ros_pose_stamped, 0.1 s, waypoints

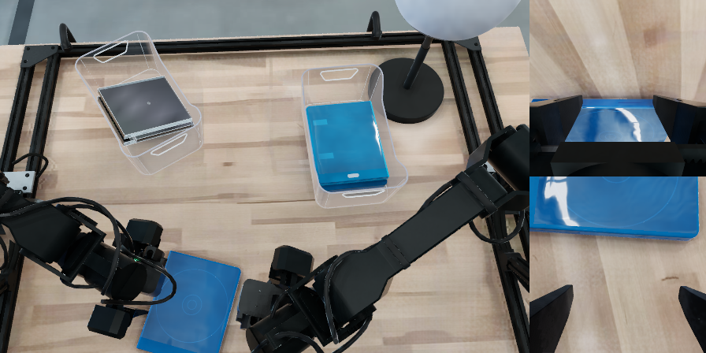R -208 -9 53, 11 45 -89, 97 -25 0, 71. L -153 188 16, -10 -34 -93, 96 -29 0, 78. Camera -309 -14 808, 41 -1 -91, -4 -100 -1
right_pose: {position: {x: -0.2084, y: -0.0089, z: 0.0528}, orientation: {x: -0.766, y: -0.597, z: -0.188, w: 0.147}}
right_gripper: {position: 0.0713}
left_pose: {position: {x: -0.1534, y: 0.1875, z: 0.0155}, orientation: {x: 0.788, y: 0.588, z: -0.145, w: 0.108}}
left_gripper: {position: 0.0775}

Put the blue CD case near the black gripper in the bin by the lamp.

right_pose: {position: {x: -0.2078, y: -0.0090, z: 0.0528}, orientation: {x: -0.770, y: -0.591, z: -0.189, w: 0.148}}
right_gripper: {position: 0.0703}
left_pose: {position: {x: -0.1651, y: 0.1563, z: 0.0163}, orientation: {x: 0.773, y: 0.595, z: -0.173, w: 0.133}}
left_gripper: {position: 0.0786}
